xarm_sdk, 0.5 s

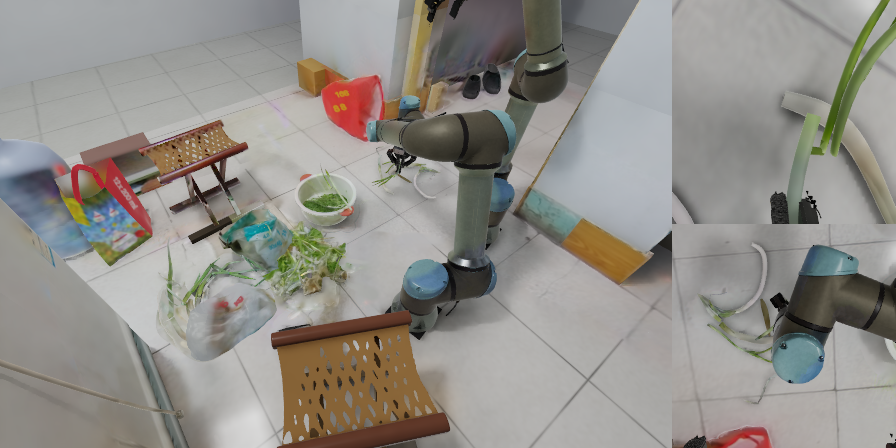R 360 -246 698, 20 -7 -98, 31 95 0, 87. L 410 -245 103, 0 1 -100, 95 32 0, 7. Camera -152 790 1014, 45 -49 -74, -74 -67 0
right.set_servo_cartesian([360.3, -245.6, 698.3, -179.9, 12.2, 162.1])
right.set_gripper_position(845)
left.set_servo_cartesian([409.9, -245.3, 103.4, -180.0, -0.4, 108.9])
left.set_gripper_position(71)

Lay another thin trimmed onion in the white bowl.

right.set_servo_cartesian([360.2, -245.5, 698.4, -179.8, 12.2, 162.1])
left.set_servo_cartesian([416.0, -229.9, 144.4, -179.7, -1.8, 110.9])
left.set_gripper_position(65)
